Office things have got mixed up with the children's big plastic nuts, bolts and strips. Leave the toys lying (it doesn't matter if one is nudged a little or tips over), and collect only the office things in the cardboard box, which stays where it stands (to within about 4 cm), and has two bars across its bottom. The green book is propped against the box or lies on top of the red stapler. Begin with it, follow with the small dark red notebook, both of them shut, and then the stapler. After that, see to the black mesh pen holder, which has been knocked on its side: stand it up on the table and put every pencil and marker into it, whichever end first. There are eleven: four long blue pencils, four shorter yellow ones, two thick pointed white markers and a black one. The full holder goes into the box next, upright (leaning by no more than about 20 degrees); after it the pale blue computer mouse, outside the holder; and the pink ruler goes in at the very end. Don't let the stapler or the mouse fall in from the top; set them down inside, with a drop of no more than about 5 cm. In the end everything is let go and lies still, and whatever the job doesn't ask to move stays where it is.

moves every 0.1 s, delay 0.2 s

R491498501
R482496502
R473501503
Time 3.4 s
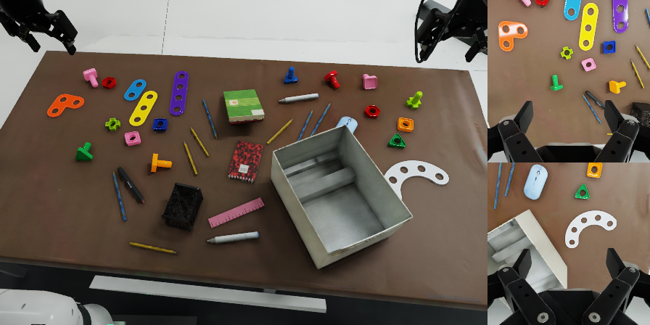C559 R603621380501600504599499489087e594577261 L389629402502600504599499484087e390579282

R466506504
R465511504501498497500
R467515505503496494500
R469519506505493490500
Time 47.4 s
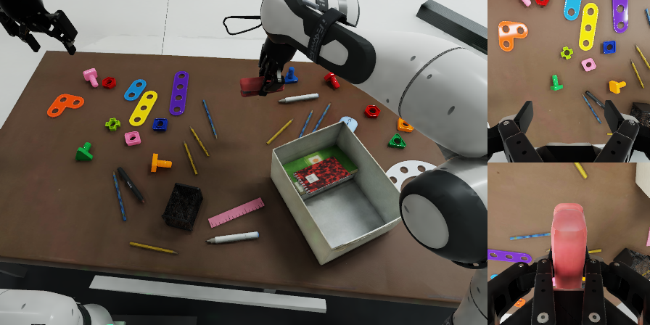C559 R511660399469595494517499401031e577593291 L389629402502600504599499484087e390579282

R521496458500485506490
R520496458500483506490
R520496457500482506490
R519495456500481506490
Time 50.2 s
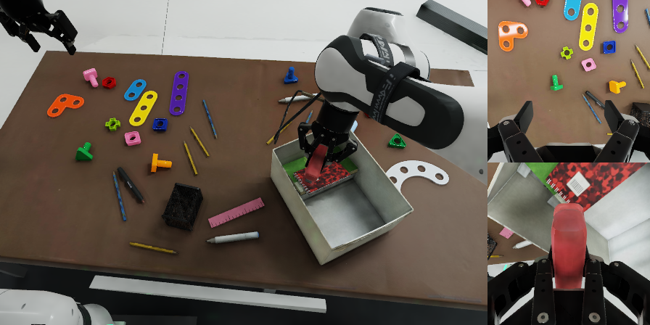C559 R540667345477592467592509461031e588576256 L389629402502600504599499484087e390579282

R508490494
R508490494
R507491495
R505493497
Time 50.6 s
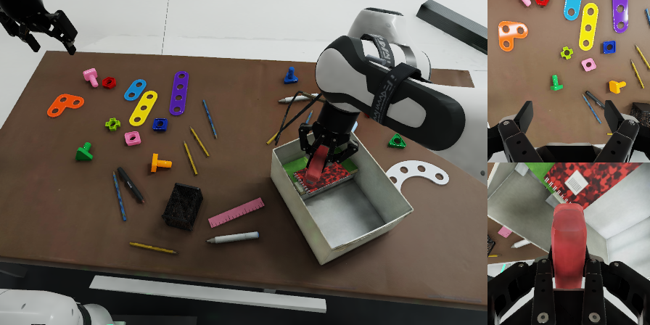C559 R540667344478592467592509462031e588576255 L389629402502600504599499484087e390579282

R502497498
hold
R499502500
R499502501
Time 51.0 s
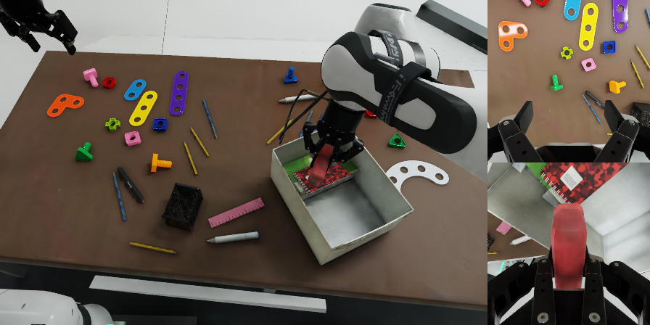C559 R542664343478592467592509462031e589576253 L389629402502600504599499484087e390579282

R499502502
R499501502
R499501502
R499501502
R499501502
R499501502
R499501502
R505506492501494501490
R511511482501488501490
R516515474501483502490
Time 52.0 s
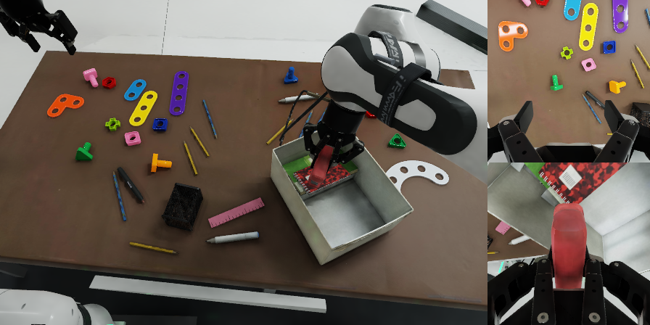C559 R542665342478592467592509463031e589576252 L389629402502600504599499484087e390579282

R519516468501481502490
R519516465502481502490
R519516465502481502490
R518519467503481502490
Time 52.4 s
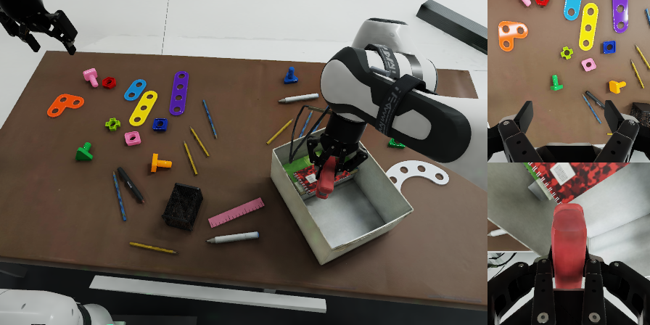C559 R546670337482591463597510479031e589575251 L389629402502600504599499484087e390579282

R516523470504480502490
R513528475504480502490
R510531478504480502490
R508533482503480503490
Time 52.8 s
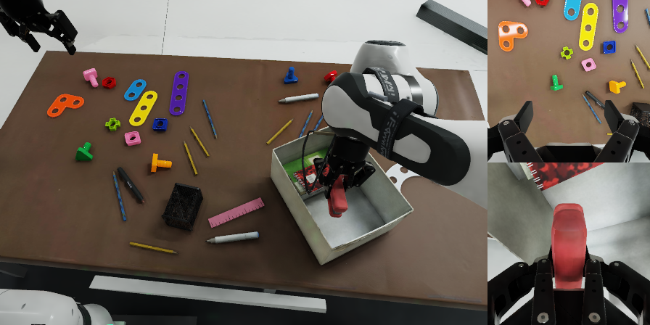C559 R551676328489591460599512500031e589575247 L389629402502600504599499484087e390579282

R506534486503480503490
R504539490503484502490
R502540494503488501490
R500540497502491501490
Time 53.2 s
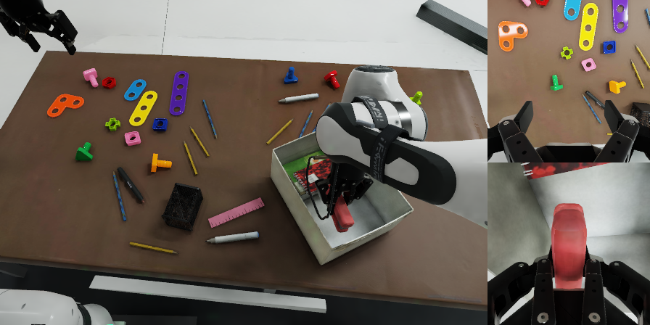C559 R554687323494591460597515520031e589575246 L389629402502600504599499484087e390579282

R499536499501493501490
R499527501500496501490
R498523502
R498519503
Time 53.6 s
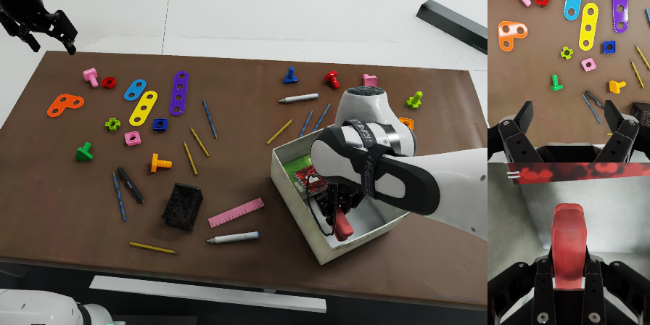C559 R555697321497592461594516530031e589575248 L389629402502600504599499484087e390579282

R498518503
R498516502
R498515502
R497514502
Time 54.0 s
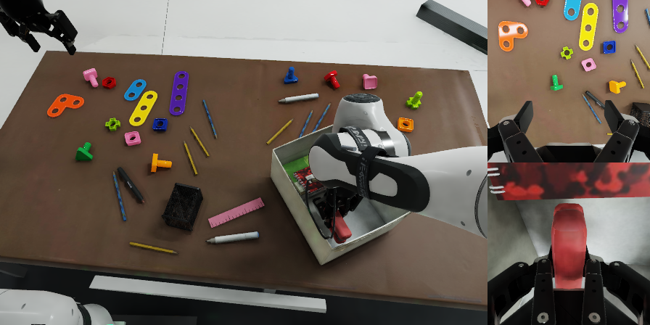C559 R555702321497592461594516531031e588575251 L389629402502600504599499484087e390579282

R497514502
R497513501
R497511501
R498508501
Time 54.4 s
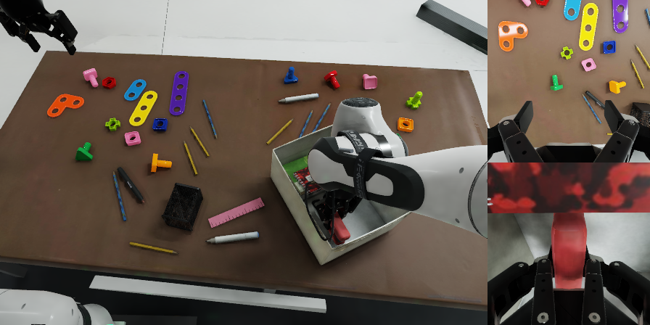C559 R555705321497592461594516531031e588576253 L389629402502600504599499484087e390579282

R498506502
R497505502
R497504502
R498504502
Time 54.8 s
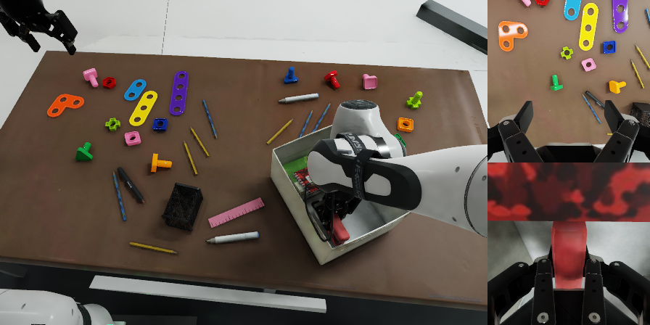C559 R555706321497592461594516531031e588576254 L389629402502600504599499484087e390579282

R498504501
R499503501
hold
hold
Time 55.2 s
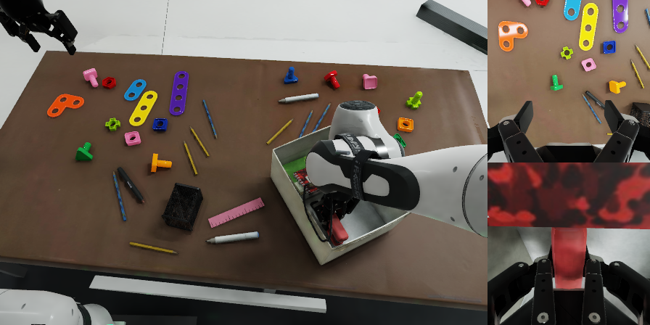C559 R554707321497592461594516532031e587576255 L389629402502600504599499484087e390579282

hold
hold
hold
R500499500500500499516
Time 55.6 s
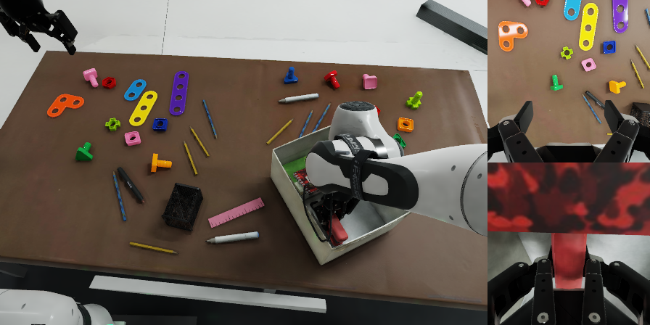C559 R554708322497592461594516531031e587576255 L389629402502600504599499484087e390579282

R499499500500500499516
R500499500500500499516
R500499500500500499512
R500486500
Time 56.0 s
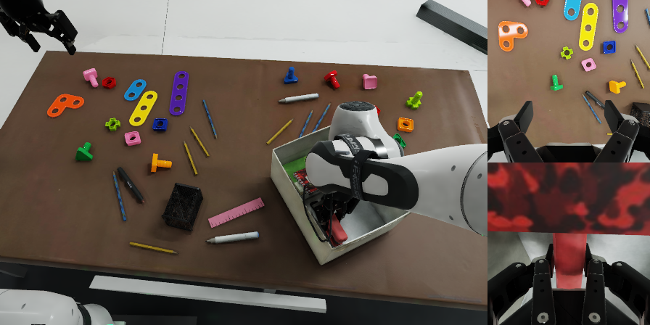C559 R554708321497592461594516532041e587576255 L389629402502600504599499484087e390579282

R500473500
R500451499
R501432497
R501418496
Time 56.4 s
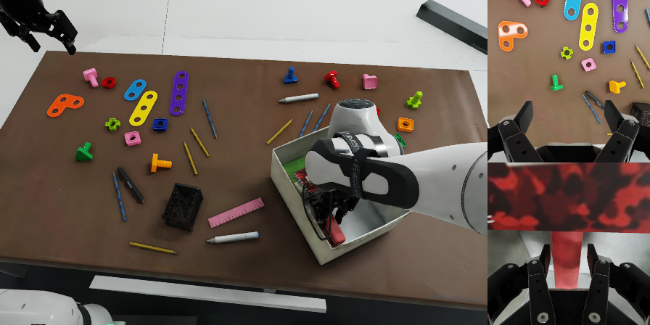C559 R554705322498592461594516532047e588576254 L389629402502600504599499484087e390579282

R501413494
R498424493502497499500
R495438493502494498500
R490452494501487496500
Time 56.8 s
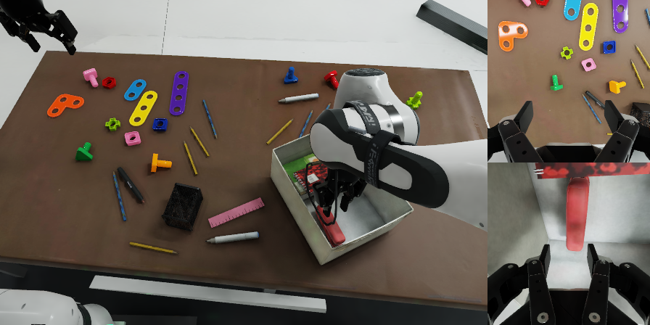C559 R553684323498592461594515532047e590575246 L389629402502600504599499484087e390579282

R485460494501482494500
R478466496501477493500
R473469497500474493500
R470475499500473493500
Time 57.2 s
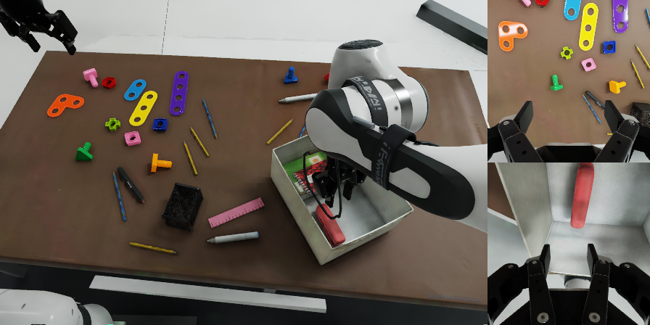C559 R551669323507593464590510542047e590575241 L389629402502600504599499484087e390579282

R468481501499474493500
R466488503498474493500
R464493504497474492500
R463497504497474492500
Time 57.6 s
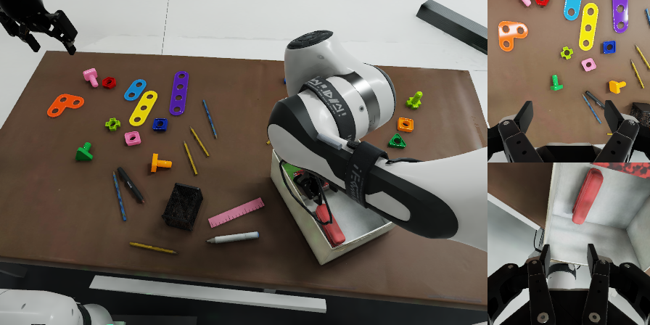C559 R542661322522593472578500563047e588575242 L389629402502600504599499484087e390579282

R462500504497474492500
R462502503497474492500
R463502503497474492500
R463503502497474492500
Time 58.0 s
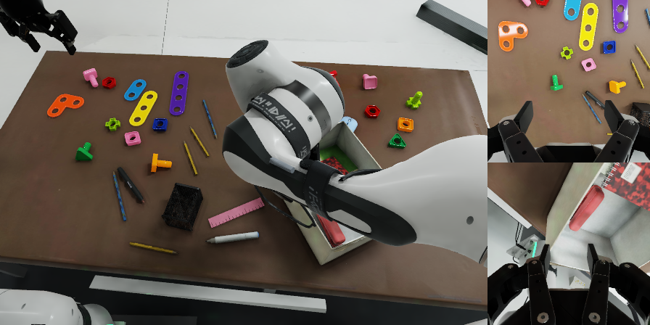C559 R531660324536591481560493580047e583576249 L389629402502600504599499484087e390579282

R463503502497474492500
R463504502497475492500
R463504502498475491500
R462504503498475491540
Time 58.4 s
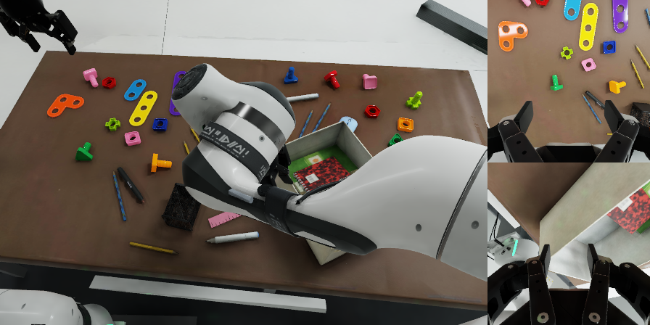C559 R520661325546588493538487592047e577577255 L389629402502600504599499484087e390579282

R462505502497475491540
R462505502497475491540
R462505502497475491529
R462505502497475490517
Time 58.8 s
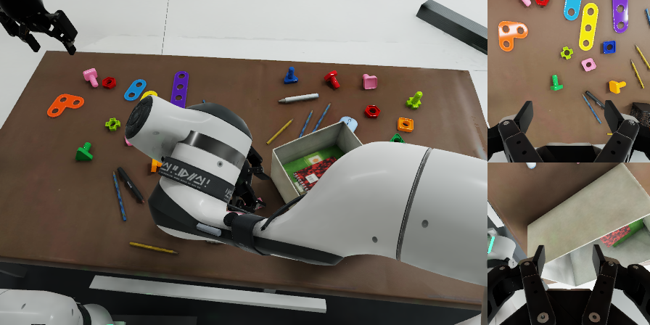C559 R509663326553584508514483598065e571580260 L389629402502600504599499484087e390579282

R462505501497475490500
R462505501498475490500
R462506501498476490500
R463506501498476490500
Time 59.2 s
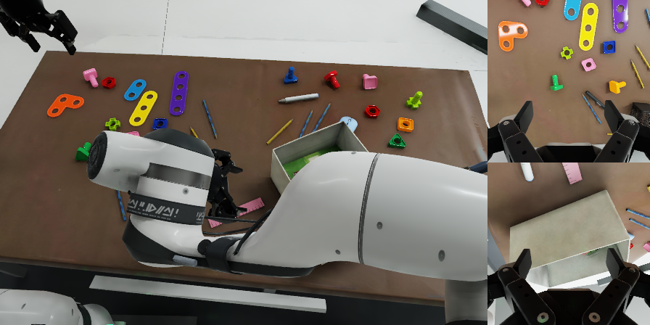C559 R498664328556579523488481597087e564583264 L389629402502600504599499484087e390579282

R463506501498476489500
R463507501498476489500
R463508501498476489500
R463509501498476489500
